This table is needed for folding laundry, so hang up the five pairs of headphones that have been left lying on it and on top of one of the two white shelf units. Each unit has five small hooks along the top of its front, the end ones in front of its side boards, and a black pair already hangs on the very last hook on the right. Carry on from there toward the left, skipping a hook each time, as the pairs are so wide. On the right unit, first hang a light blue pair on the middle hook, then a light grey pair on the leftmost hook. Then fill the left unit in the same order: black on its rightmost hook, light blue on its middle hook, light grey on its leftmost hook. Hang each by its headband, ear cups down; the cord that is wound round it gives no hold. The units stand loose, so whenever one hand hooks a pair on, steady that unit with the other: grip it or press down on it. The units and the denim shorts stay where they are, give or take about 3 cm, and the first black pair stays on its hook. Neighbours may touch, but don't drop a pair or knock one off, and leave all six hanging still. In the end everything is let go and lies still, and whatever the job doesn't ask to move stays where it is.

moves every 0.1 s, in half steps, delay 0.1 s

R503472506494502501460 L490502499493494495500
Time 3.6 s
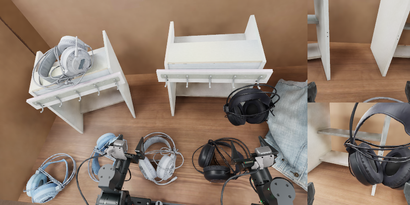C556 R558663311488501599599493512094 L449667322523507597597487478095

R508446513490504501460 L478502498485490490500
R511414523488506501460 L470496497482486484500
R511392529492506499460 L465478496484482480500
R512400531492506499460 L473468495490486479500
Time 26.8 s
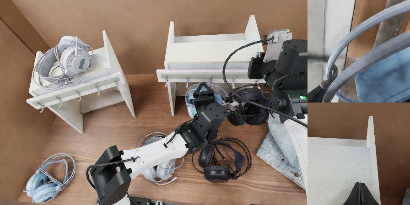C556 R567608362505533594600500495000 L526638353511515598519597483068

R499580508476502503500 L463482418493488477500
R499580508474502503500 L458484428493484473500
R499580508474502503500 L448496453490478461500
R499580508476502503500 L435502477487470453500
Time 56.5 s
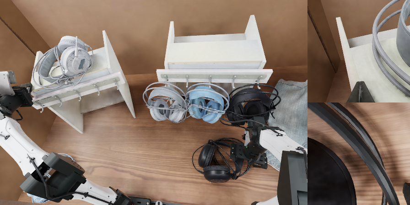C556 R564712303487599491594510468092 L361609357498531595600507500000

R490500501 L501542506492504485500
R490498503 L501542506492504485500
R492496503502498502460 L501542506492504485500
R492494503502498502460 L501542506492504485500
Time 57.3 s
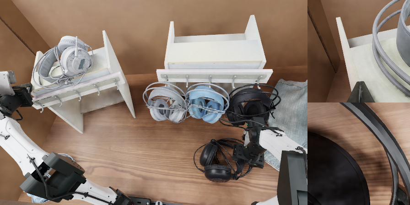C556 R563712303486599490594510468068 L361609357498531595600507500000

R494494503 L501542506492504485500
R494494503 L501542506492504485500
R496494502 L501542506492504485500
R500496502 L501542506492504485500
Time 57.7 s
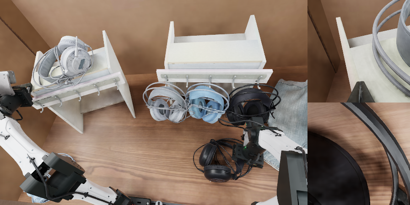C556 R563712303486599490595510469068 L361609357498531595600507500000

R500496504 L501542506492504485500
R500496504 L501542506492504485500
R500496502 L501542506492504485500
R500496502 L501542506492504485500
L501542506492504485500
L501542506492504485500
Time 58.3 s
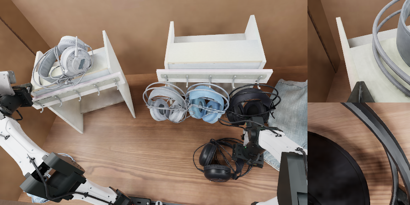C556 R563711304487599491595510469068 L361609357498531595600507500000

L501542506492504485500
L501542506492504485500
R498472504502498500490 L501542506492504485500
R497444508 L501542506492504485500
R486414520515492494490 L501542506492504485500
R478396539531486488490 L501542506492504485500
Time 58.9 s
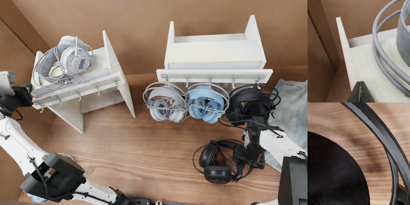C556 R562707302487599489595510470068 L361609357498531595600507500000

R468402536539482486490 L501542506492504485500
R463416532542482483490 L501542506492504485500
R461432529540484481490 L501542506492504485500
R461442525540486483490 L501542506492504485500
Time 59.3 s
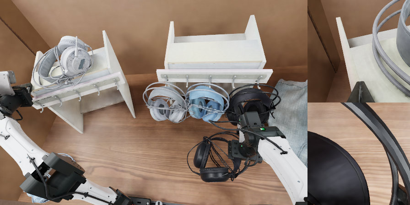C556 R555692305493599509599508485068 L361609357498531595600507500000

R461454527540488483490 L501542506492504485500
R461460527540490483490 L501542506492504485500
R459466527538492484490 L501542506492504485500
R457464531540492483490 L501542506492504485500
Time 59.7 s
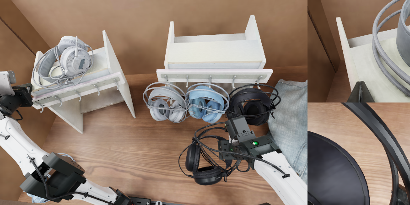C556 R546683309497595532600503500068 L361609357498531595600507500000

R454462537540494483490 L501542506492504485500
R452462540540496481490 L501542506492504485500
R470472534530502484490 L501542506492504485500
R470472538528504485490 L501542506492504485500
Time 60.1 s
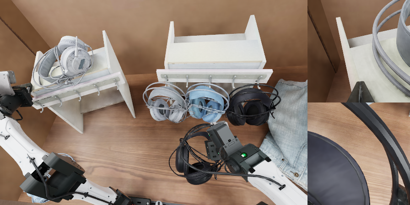C556 R535677314497586551599496512068 L361609357498531595600507500000

R461468545530504482490 L501542506492504485500
R455466545530502484490 L501542506492504485500
R449456550533502486490 L501542506492504485500
R442442557537500488490 L501542506492504485500
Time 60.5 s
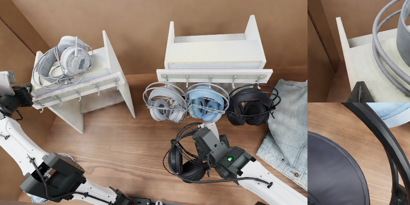C556 R527676317500579561598487517068 L361609357498531595600507500000

R436438558537500488490 L501542506492504485500
R436440554537498486490 L501542506492504485500
R433440552537496486490 L501542506492504485500
R429440550537496486490 L501542506492504485500
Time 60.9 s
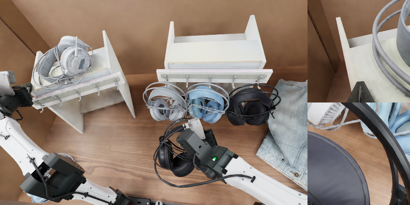C556 R515671323499569572595479521068 L361609357498531595600507500000

R454450539529500489490 L501542506492504485500
R454450537529500489490 L501542506492504485500
R444446539531498488490 L501542506492504485500
R426438543533496488490 L501542506492504485500
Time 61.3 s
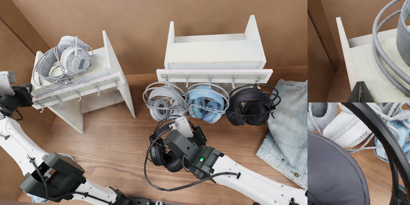C556 R505667326498560580593471524068 L361609357498531595600507500000

R447448534527498491490 L501542506492504485500
R449448532527500489490 L501542506492504485500
R443444531529498489490 L501542506492504485500
R425438533533496488490 L501542506492504485500
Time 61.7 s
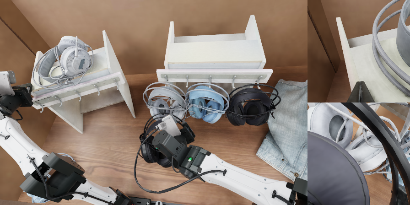C556 R494662330494551586589464527068 L361609357498531595600507500000

R449448526527500491490 L501542506492504485500
R451450526527502487490 L501542506492504485500
R443446527529502487490 L501542506492504485500
R427438528533498488490 L501542506492504485500
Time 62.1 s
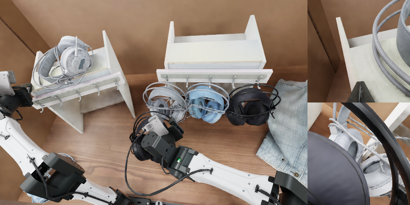C556 R484657332491541591585457529068 L361609357498531595600507500000

R450450522525502489490 L501542506492504485500
R452452522524504485490 L501542506492504485500
R444448522529504487490 L501542506492504485500
R428440522533502486490 L501542506492504485500
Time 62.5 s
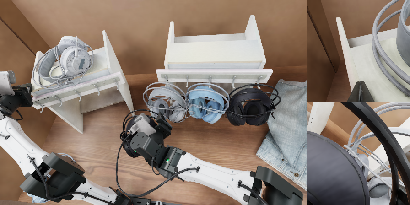C556 R473652334487531594581449528068 L361609357498531595600507500000

R452454518523504487490 L501542506492504485500
R455458525523506485490 L501542506492504485500
R455456533523508487490 L501542506492504485500
R449456534523508489490 L501542506492504485500
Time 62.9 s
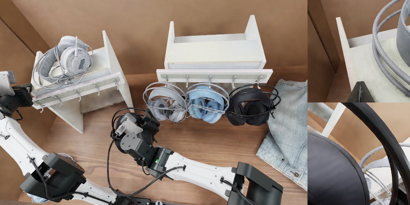C556 R463646337485520597577441524068 L361609357498531595600507500000

R463464526517508490490 L501542506492504485500
R475472529511508493490 L501542506492504485500
R486476534510508497490 L501542506492504485500
R490478537508510503490 L501542506492504485500
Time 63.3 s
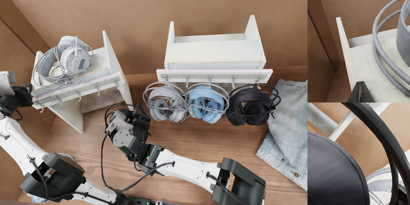C556 R456643340484514598573435521068 L361609357498531595600507500000

R494482537506508503490 L501542506492504485500
R496482537505508506490 L501542506492504485500
R500482538505508506490 L501542506492504485500
R500482538505508508490 L501542506492504485500
